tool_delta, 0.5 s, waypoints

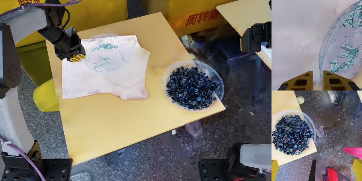R 351 415 393, 0 89 45, 100 0 0, 92. L -206 630 531, 40 91 10, 88 -41 25, 8. Camera 716, 1 86 52, 100 -1 0

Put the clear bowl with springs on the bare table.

R500500500500500500501 L323444479500489528492
